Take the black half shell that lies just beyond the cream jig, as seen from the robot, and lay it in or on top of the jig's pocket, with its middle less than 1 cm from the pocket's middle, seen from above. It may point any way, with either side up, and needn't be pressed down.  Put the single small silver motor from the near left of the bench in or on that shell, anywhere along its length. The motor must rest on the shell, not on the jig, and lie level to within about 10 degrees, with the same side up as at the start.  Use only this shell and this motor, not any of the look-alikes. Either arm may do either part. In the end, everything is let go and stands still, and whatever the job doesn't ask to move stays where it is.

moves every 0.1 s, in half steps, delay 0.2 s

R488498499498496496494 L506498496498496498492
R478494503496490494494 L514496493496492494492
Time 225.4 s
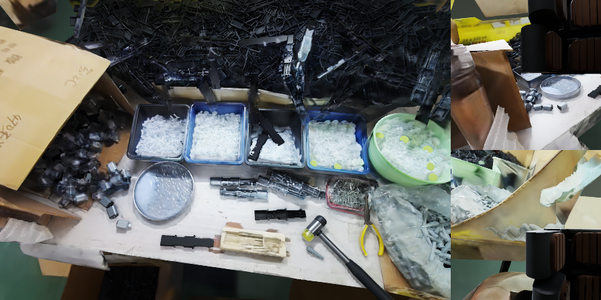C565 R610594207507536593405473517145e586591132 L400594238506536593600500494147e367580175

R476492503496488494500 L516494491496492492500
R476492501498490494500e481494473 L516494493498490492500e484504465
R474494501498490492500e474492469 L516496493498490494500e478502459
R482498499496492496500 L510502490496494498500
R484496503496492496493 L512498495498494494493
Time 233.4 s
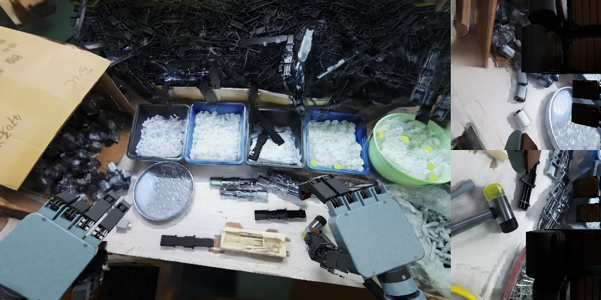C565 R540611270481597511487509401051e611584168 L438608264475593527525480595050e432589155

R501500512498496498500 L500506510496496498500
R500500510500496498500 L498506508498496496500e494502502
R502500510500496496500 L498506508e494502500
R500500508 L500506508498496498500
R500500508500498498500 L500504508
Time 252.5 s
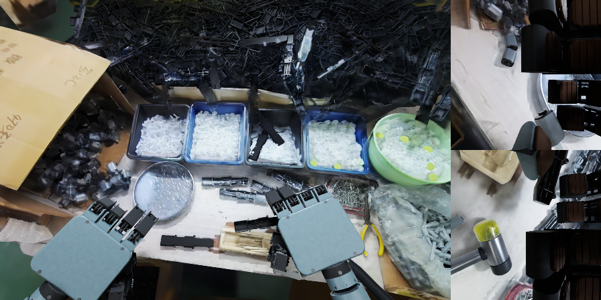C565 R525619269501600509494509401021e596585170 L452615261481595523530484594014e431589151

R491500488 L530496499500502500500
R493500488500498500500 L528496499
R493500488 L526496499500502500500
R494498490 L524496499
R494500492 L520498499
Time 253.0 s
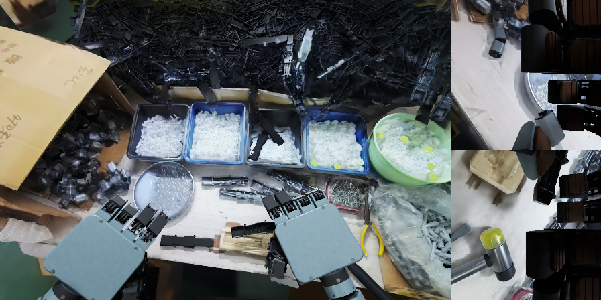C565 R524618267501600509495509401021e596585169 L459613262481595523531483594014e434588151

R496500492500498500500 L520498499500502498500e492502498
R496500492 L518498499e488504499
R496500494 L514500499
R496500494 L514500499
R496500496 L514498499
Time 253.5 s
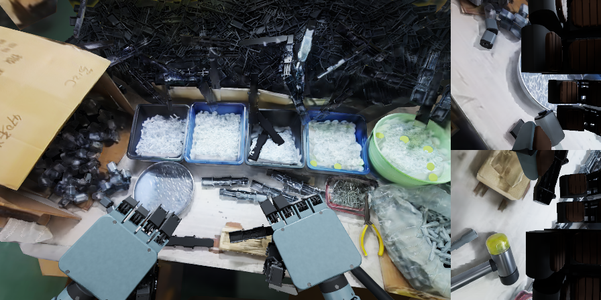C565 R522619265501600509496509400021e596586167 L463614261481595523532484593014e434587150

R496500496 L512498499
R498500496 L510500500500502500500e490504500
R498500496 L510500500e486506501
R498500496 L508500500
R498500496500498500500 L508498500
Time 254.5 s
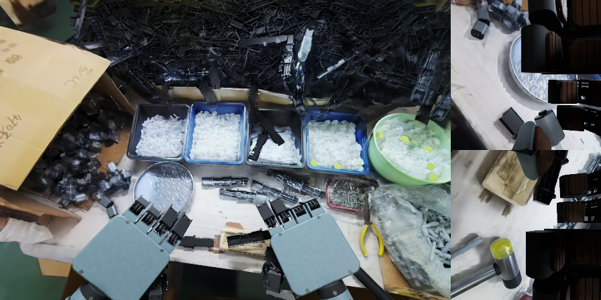C565 R521618263501600509497509400021e596586166 L468613261481596523532484593014e434587150

L506498500e486506501
R498500498 L504500500
L504500500
R498500498 L506500500
R498500496 L506500500
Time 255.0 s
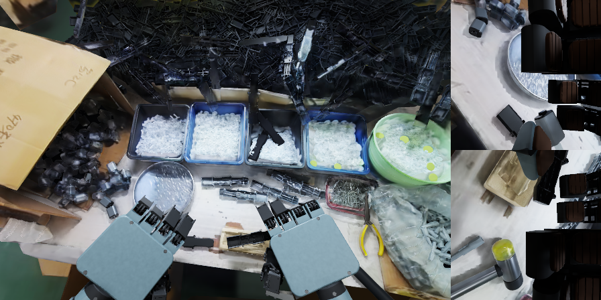C565 R521619263501600509497509400021e596587166 L469614261481595523532484593014e433587150

L506500500
L506500500500502500500
L504498500
hold
hold
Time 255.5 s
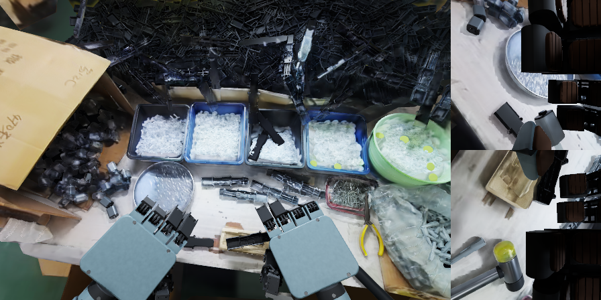C565 R521619262501600509497509400021e596587166 L470613261481595523533484593014e434587150

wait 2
R496510494500498500500 L504500500
R491518488 L506500500
R496516492 L506500500
R500512498 L508500500
R500502500 L510498500500502500500
R500494500 L512498499e490504502
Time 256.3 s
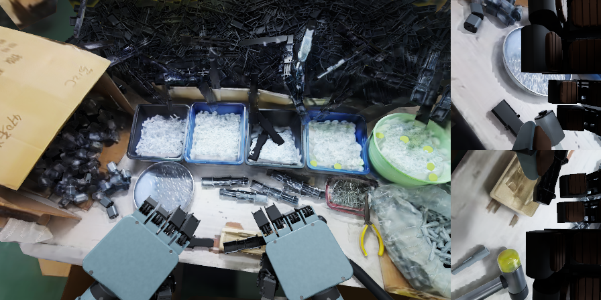C565 R519622260500600509498509400021e596587166 L472613261482596523533484593014e434587150

R500494500500498502509 L512500499e490504502
R500494500500498502509 L510500500500502500500
R502492502500500498513 L514498499
R500488500500500500511 L514498499500502500500
R500480500500500502509 L516498497
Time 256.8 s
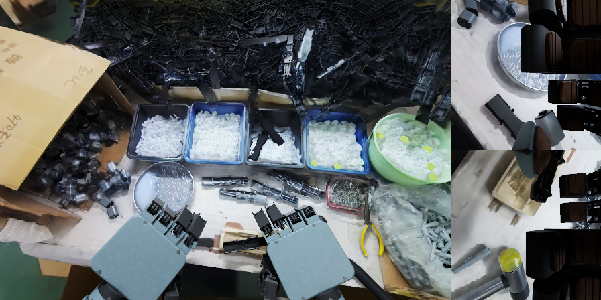C565 R520620260501600509499509400031e596587165 L475613261482596523534484592014e433587150

R500476500500500500505 L518498499500504500500
R508478498498500500506 L524500499
R516480495498500502505 L526498499500504500500
R518482495 L528498499e496500506
R520484495 L528498499502504500500
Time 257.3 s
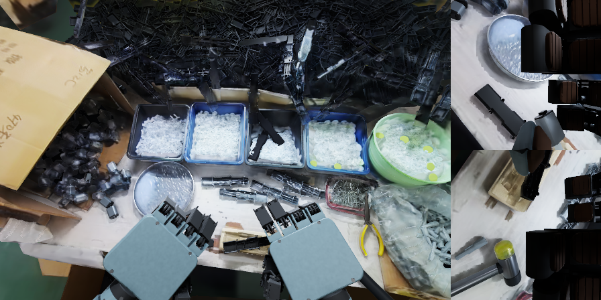C565 R521614260500600509499509400041e597588163 L480613260482596524537484591014e435586151

R520484495 L528498497
R520484495 L528498499500504500500
R518484495 L524500499
R518490495 L522500499500504500500
R524492493 L528500499e496500510
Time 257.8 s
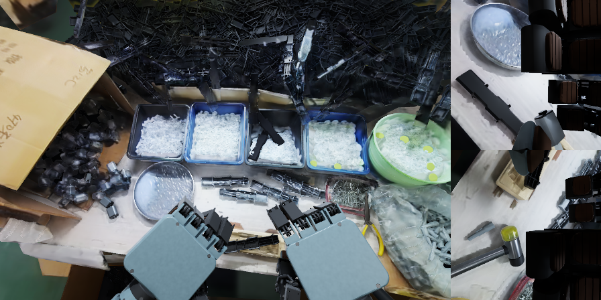C565 R526610259500600509499509400042e600589160 L487613260483595525540483590014e436586153

R526492493 L528498501500504500500e495500512
R524490493 L528498499500506500500
R526490491 L528498501
R526492491 L528498501500504498500
R522494495 L524498499
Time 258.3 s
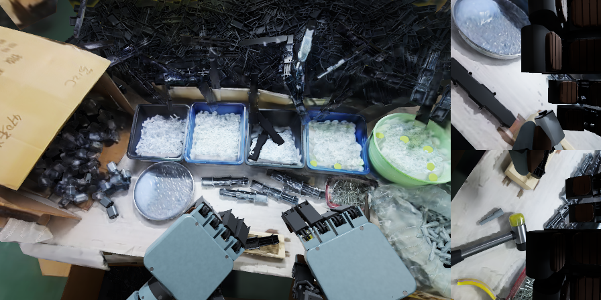C565 R533607257500600509499509400042e604590156 L495613259484595525544484588014e436585155

R522494493500500500507 L524500501500504500500
R524494493500500500507 L526502501500506500500e493502516
R526494491 L528500501e491502516
R528496491 L526502501500504500500
R526496493 L528500499500506500500
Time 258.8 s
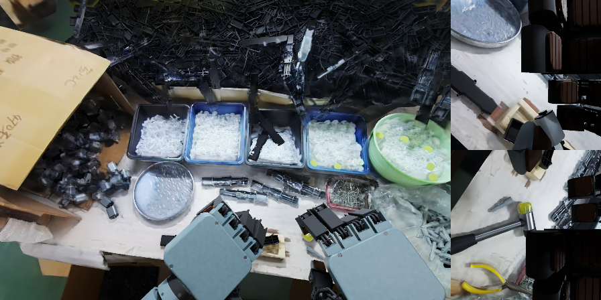C565 R538606255500600508499508400047e608590153 L501613259486595526547483587014e438584158

R524496493 L526498501
R522496493 L522500501500504500500
R514498495 L514500499e495500512
R512498495 L512500501
R516498495 L516502501500504500500
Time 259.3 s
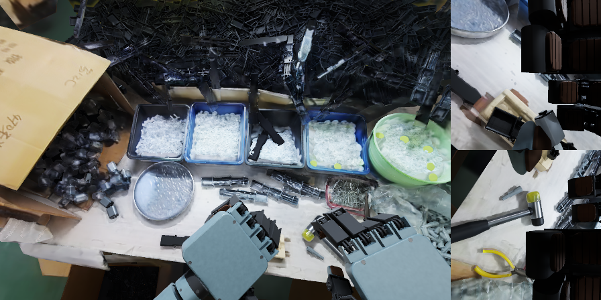C565 R545605253500600508498508400047e614589150 L508613259487595527550483585014e439583161

R516498495 L518500499
R514498495 L514500501
R512498495 L514500501500502500500e495500512
R512500497 L512500501e489502515
R510500498 L510500502500504500500
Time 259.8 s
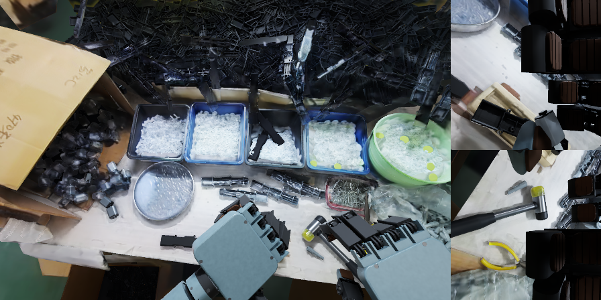C565 R548604252500600508499508400047e617589149 L512613260487596527552483584014e439582163

R510498498 L510500500
R508498496 L506500502
R508500496 L508500500
R508500498 L508500500
R506500500 L506500502500502500500
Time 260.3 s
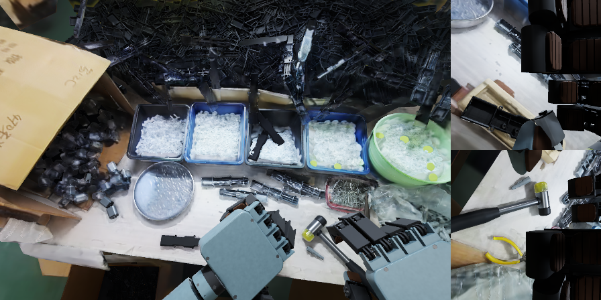C565 R551604251500600508499508400047e619588148 L514614260487595527553484583014e438582166

R506498500 L506500502e490502510
R506498498 L504500502
R504500498 L504502500
R504500498 L504500500
R506500498 L506500500500502500500
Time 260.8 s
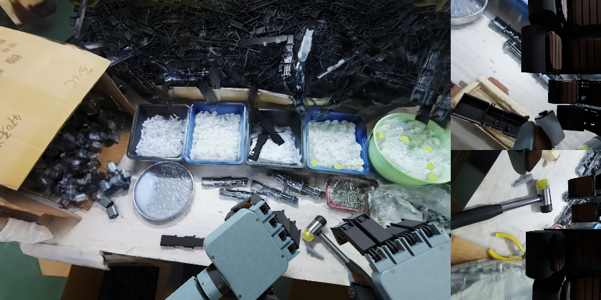C565 R552603251500600508499508400047e620588147 L515614260488595527554484582014e438581167

R506500500 L506500500
R504500500 L504500502
R504498498 L504500500
R504498498 L506500500e492502508
R504500500 L506500500500502500500e490502510
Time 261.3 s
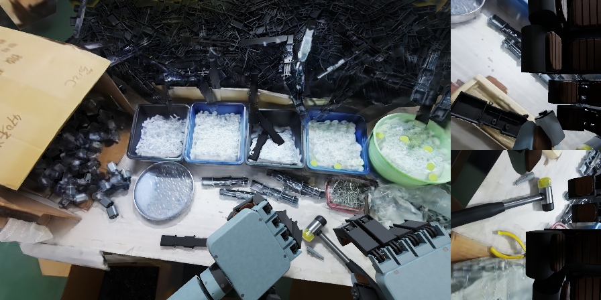C565 R553603250500600508499508400047e621588147 L516614260487595527555484582014e439581168

R506500500 L504500502
R504500498
hold
hold
hold
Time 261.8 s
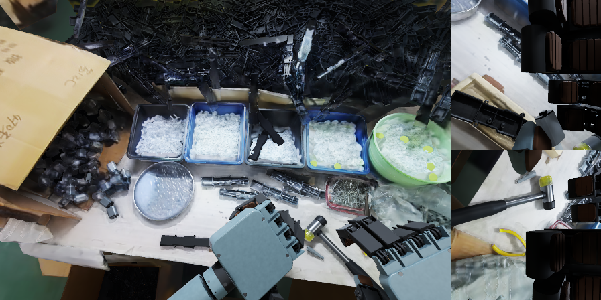C565 R554603250500600508499508400047e621588146 L517614260488595527555484582014e439580168

hold
L498512496500490500500
L498522494500482500500
L501528488496480496500
L502522492496488496500
L504514494
L500504500500500500516e488506505
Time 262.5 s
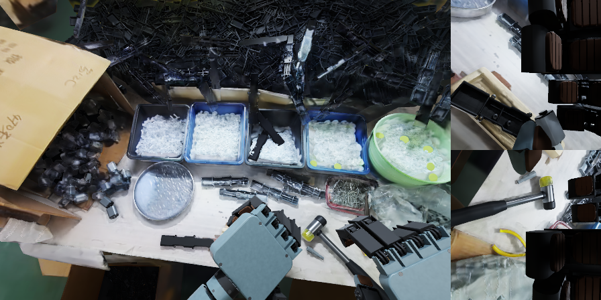C565 R554603250500600508499508400047e621588146 L517619259485595526546484588014e445578163

L500500500500500500516e486508505
L500496500500500500515
L500494500500500500510
L500484500500500500507
L500476500
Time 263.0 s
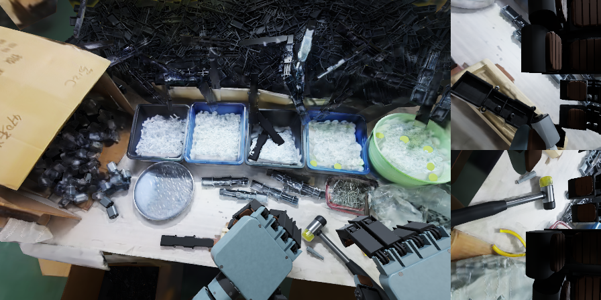C565 R554603250500600508499508400047e621588146 L517619259485596526545483588032e444579163

L500482500
L494484500502500502510e476514505
L490478498500500502510e466518506
L490474498502502500505
L488474499
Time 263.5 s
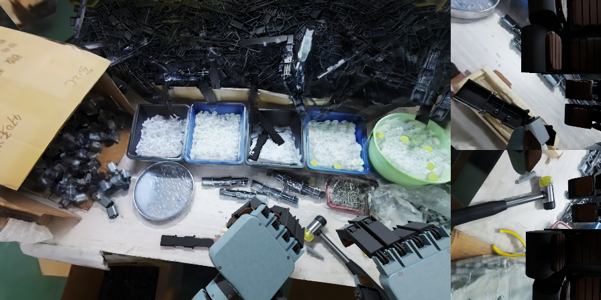C565 R554603250500600508499508400047e621588146 L516613259486596524545484588043e440581163

L488476499
L488474499
L488476501
L492490500
L498498500
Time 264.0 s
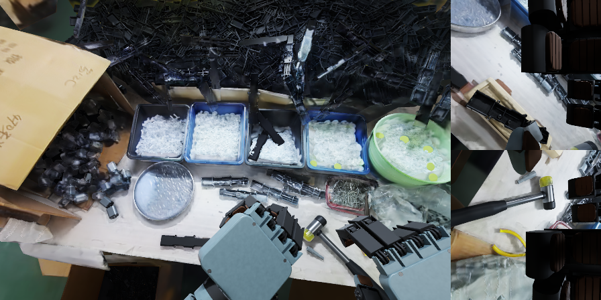C565 R554603250500600508499508400048e621588146 L514606258486596525546484587044e432584165

hold
hold
L488500503494496498513
L476498503486490497513
L472496505488490499505
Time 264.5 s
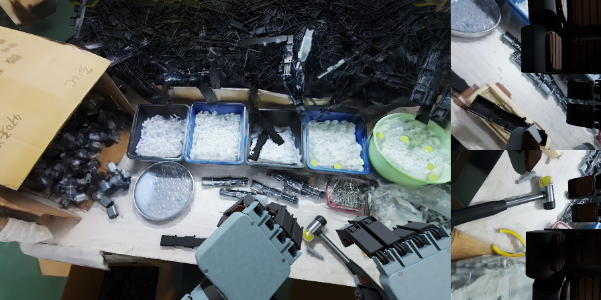C565 R554603250500600508499508400048e621588146 L513606258487596523545485588050e428585168

L472496507492492500500
L474500505490492498514
L474500505486490497514
L472498505486490497506
L480498503490494496500
